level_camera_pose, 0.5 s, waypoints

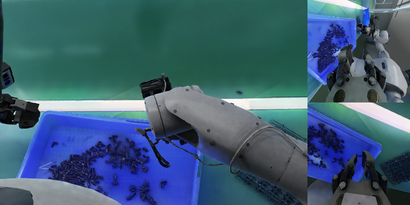R -40 757 385, -8 95 30, 96 -1 27, 14. L -355 649 410, 95 31 -1, 31 -95 0, 28. Camera 858, -10 84 54, 99 12 0
R490689346492595530596499527014 L411662353595531499531405500028

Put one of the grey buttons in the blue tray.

R476706336491595529596500529028
